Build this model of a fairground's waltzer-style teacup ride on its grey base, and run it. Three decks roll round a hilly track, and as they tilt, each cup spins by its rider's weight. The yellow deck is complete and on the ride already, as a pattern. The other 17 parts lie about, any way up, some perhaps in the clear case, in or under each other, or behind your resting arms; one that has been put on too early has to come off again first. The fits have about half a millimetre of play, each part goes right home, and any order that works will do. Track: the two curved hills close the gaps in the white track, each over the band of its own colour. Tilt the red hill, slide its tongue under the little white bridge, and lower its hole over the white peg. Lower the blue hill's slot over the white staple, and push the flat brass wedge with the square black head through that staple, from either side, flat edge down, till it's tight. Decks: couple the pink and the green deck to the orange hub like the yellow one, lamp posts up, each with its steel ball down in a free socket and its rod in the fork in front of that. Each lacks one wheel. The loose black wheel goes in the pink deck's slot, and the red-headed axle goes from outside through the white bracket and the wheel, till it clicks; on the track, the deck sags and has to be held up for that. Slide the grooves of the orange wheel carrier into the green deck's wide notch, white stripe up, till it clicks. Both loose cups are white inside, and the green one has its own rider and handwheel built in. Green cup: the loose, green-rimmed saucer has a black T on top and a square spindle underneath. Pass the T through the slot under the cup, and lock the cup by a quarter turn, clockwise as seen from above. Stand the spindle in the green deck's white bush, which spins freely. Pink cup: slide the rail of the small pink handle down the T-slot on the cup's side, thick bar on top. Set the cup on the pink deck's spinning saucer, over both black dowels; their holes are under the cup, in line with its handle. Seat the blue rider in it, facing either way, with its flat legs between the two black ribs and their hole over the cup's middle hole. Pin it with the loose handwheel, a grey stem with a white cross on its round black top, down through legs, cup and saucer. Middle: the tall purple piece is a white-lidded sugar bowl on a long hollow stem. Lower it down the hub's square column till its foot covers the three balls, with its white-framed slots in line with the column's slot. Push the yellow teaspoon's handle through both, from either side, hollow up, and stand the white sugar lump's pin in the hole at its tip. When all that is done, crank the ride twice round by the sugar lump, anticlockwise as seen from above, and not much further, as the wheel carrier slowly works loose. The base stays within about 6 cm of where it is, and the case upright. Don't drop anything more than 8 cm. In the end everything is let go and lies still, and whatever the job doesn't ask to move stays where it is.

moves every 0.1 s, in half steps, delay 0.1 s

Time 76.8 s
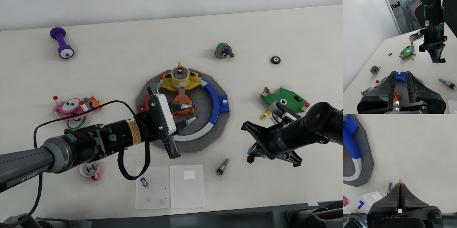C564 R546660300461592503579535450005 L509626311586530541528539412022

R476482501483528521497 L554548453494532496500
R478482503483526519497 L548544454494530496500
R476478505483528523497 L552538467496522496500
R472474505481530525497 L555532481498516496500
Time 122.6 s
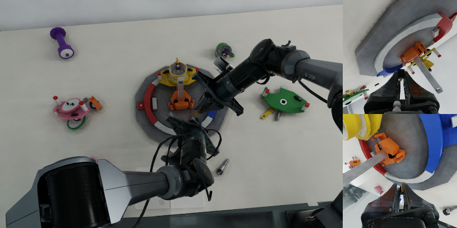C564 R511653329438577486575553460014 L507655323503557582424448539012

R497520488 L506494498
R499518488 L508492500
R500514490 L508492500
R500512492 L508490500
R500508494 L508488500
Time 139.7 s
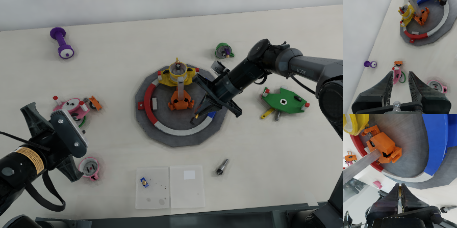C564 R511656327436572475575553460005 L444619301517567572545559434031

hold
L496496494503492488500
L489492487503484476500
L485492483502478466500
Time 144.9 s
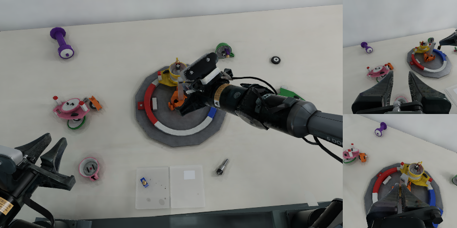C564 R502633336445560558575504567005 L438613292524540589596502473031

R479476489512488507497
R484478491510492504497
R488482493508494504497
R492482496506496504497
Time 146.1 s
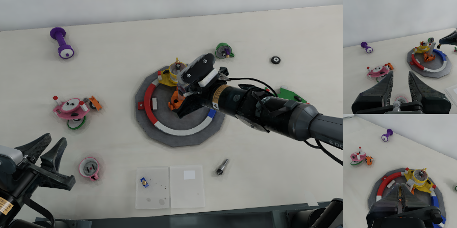C564 R499630335440556558571502571005 L438613292524540589596502474031

R479490481508486504497
R458478462514474507497
R462480466512476505497
R458480458514474507497
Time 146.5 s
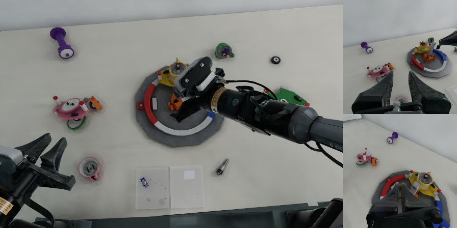C564 R495628331435552555565500576005 L438613292524540589596502474031

R455482448514470507497
R462488456512474505497
R461494448512470505497
R459502440510468506497
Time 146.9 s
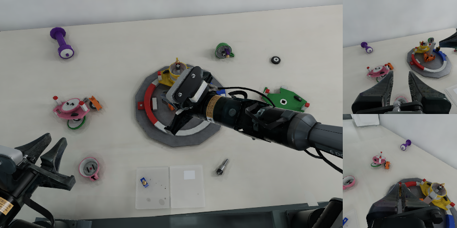C564 R489625324425546548553497585005 L438613292524540589596502474031

R465506448506472506497
R466530454504476504497
R468558460500478502497
R470576460498478502497
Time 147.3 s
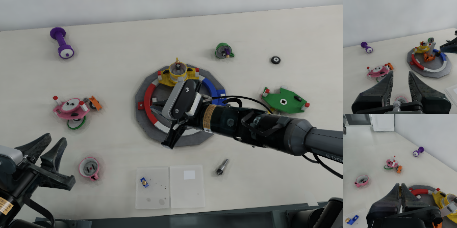C564 R483626315416540537539496592005 L438613292524540589596502474031

R483586479498488502497
R494588496
R502592508502504500497
R503564510
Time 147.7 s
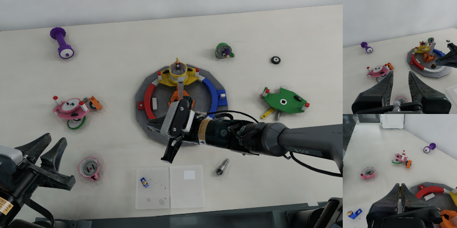C564 R480639311413540530531497595005 L438613292524540589596502474031

R511560515504508498497
R515566515506508496497
R513554513504506496497 L506506504486496491500
R510534508502504496497 L514514509473494483500
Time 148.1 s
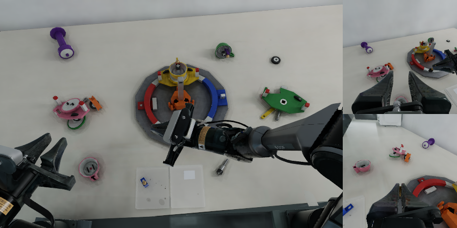C564 R481649312414539533534494594005 L438614292523540588596502474031

R506514506 L519514511465492476500
R504510504 L523512511463490474500
R504512504 L523512511461488474500
R506512504 L523514511461486474500
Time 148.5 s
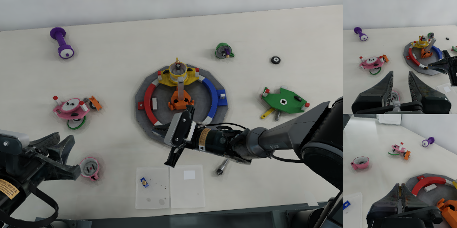C564 R481651313414539534534493594005 L441617294525554581597487479031

R504510504 L523514511461486474500
R504508502 L525516511461486474500
R502504502 L529516511461486474500
L529514513463486476500
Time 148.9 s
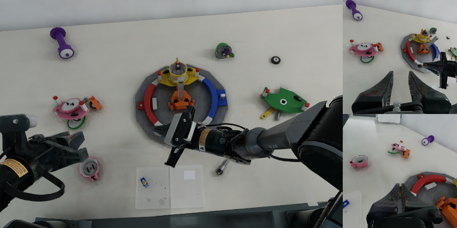C564 R482652313415540534535494594005 L445620296527567569595470492031

L529514513463484476500
L529516511461484476500
L529516511461484476500
L529516511461484478500
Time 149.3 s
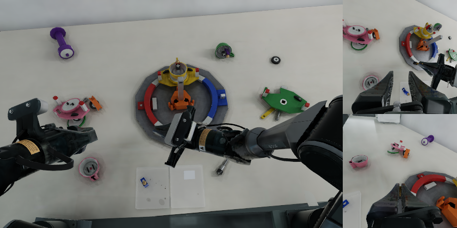C564 R482652313415540534535494593005 L449623299530577556591459508031

L531516514461482478500
L531518514461482478500
L533518514461482478500
L533518514461482478500
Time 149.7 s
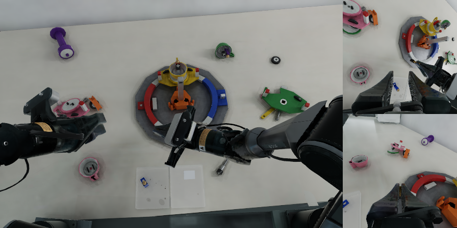C564 R482652313415540534535494593005 L454627302535584541584452527031

L533520514461480480500
L533518514461480480500
L533520512461480480500
L533520512461482480500
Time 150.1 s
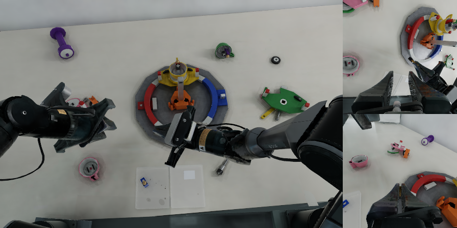C564 R482652313415540534535494593005 L458632305539588526575453547031

L535520514459480480500
L535520514459480480500
L535520514459480482500
L535520514461480482500
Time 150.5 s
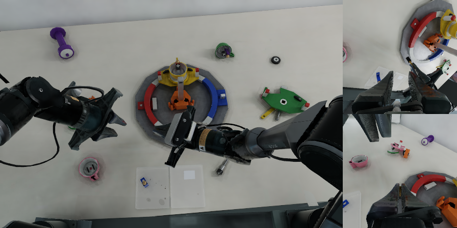C564 R482652313415540534535494593005 L463637309546588512563458565031

L533522514461480482500
L533522514461480482500
L533522514459480482500
L535522516459480482500
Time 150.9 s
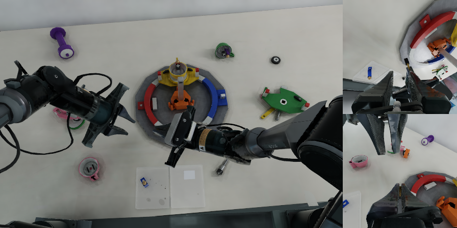C564 R482652313415540534535494593005 L468643312552585499551469580031

L533522514461480482500
L531520512465482484500
L524512507473486487500
L522508503480492491500
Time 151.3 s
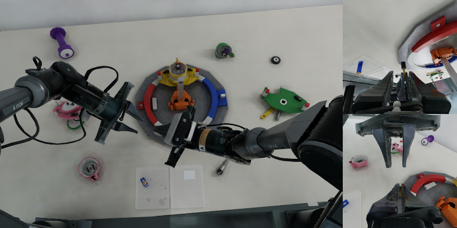C564 R482652313415540534535494593005 L472649316559580489539483591031

L522504499488496493500
L522502497492500494500
L520502495492500494500
L520504495494500496500
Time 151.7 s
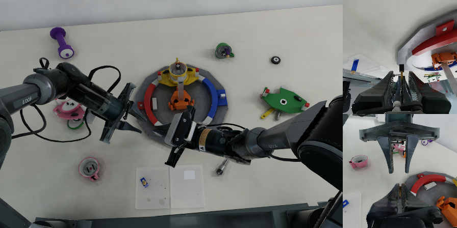C564 R482652313415540534535494593005 L473652316561578487534489593031

L522504495496502496500
L522504497496502496500
L516500497
L512494499
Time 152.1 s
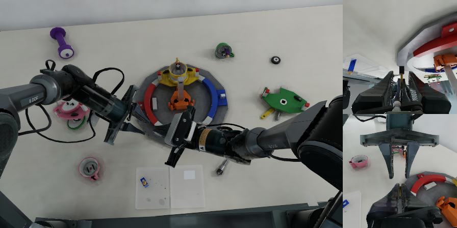C564 R482652313415540534535494593005 L475654316562577485533491594031

L510490498
L510490498
L510490497
L510490498
L508492496
L506492496
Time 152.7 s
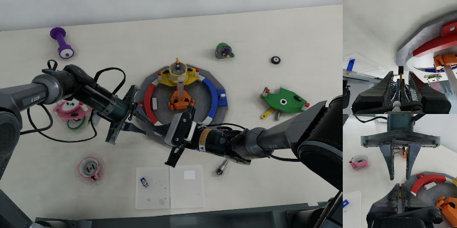C564 R482652313415540534535494593005 L476654316563577485533491594031

L504494496
L502496496
hold
hold
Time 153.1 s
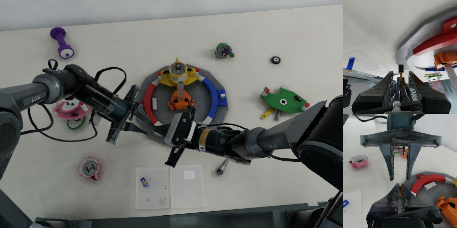C564 R482652313415540535535494593005 L477654316563576484534491594031

hold
L508510498502498502500
L516520497
L516522497
L512526497
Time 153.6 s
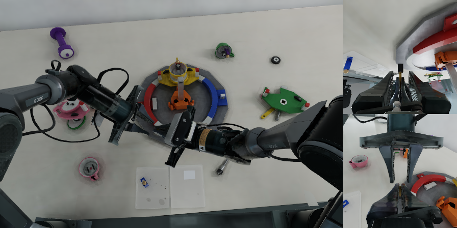C564 R482652313415540535535494593005 L479654316563576485534490594031

L510530497
L506526496
L504526496
L504524496
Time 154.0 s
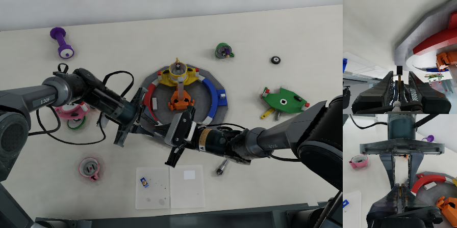C564 R482652313415540535535494593005 L481656316563576485534490594031

L506526496
L502522496
L500522496
L500522496
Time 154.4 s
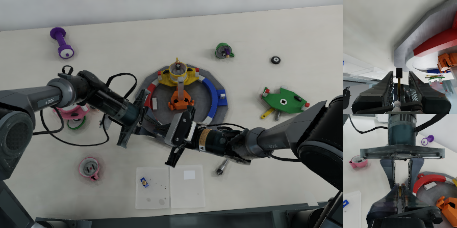C564 R482652313415540535535494593005 L483658315563576485534490594031

L498520496
L498516496
L496514496
L494514496
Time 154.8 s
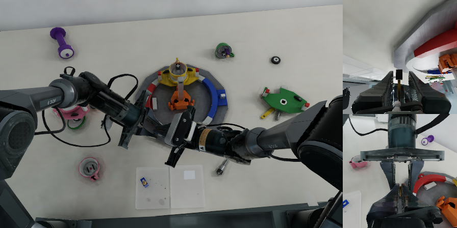C564 R482652313415540535535494593005 L483659315563576485534490594031

L494514498
L494514498
L496512498
L496508498
hold
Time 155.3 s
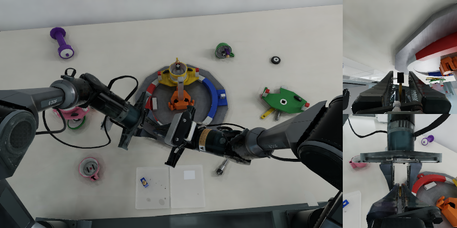C564 R482652313415540535535494593005 L483660315563577485533491594031

hold
L500500500500500502469
L500500500500500502469
L500500500500500500483
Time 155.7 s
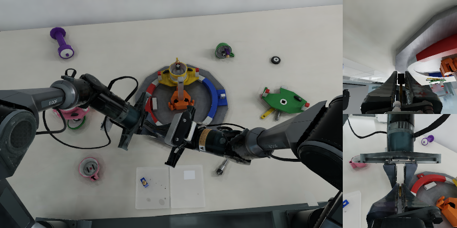C564 R482652313415540534535494593005 L483661315562577485533491594014

L500500500500500500489
L500500500500500500489
L500500500500500500489
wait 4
R500500500500500500514
R500500500500500500509
R500500500500500500505
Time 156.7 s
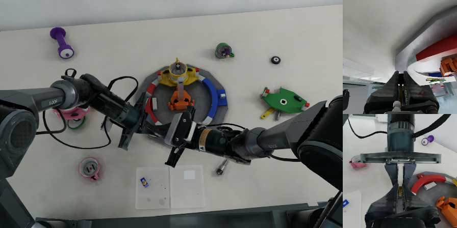C564 R482652313415540534535493594011 L483661315562577485533491594011

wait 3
R510496497
R520492493
R536482492
R546470492502502500500
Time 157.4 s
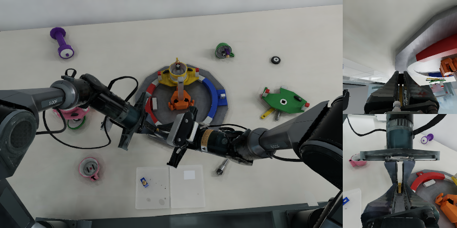C564 R484652313416541535536494593014 L483661315562577486533491594011

R553462513504510498500 L504498498504508504490
R558460533504518498500 L508496498508516508490
R558464543504520496500 L510494498511522513490
R562464545504522496500 L512490505515524513490
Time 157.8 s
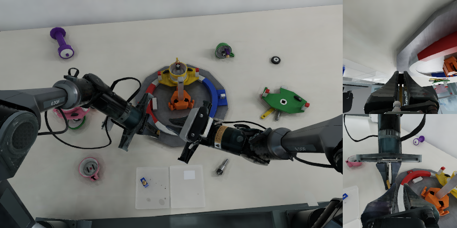C564 R493646316418540542542491590014 L483661314560579483539490592011

R564464545502524494500 L512488509515524513490
R568464545502526494500 L511484511517524513490
R572466544502528496500 L511482513519522513490
R576466540502530496500 L511480513519522513490
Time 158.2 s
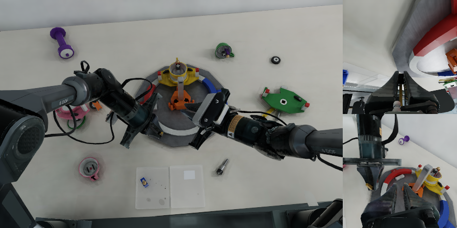C564 R503640324426541553554488584014 L485661314551584481552487584011

R576466536502530496500 L511478517519522513490
R579466532500530496500 L513476519521520511490
R581468528500528496500 L513474519521520511490
R583468526500528496500 L513474519521520511490
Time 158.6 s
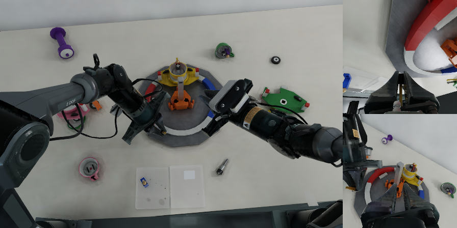C564 R515634331437541566567487573014 L487659315543589483563484576011

R585470520500530498500 L515472523523520511490
R585470514500530498500 L517468525523520511490
R586470510500530498500 L517468525523520511490
R588472506498530498500 L517466525525518511490
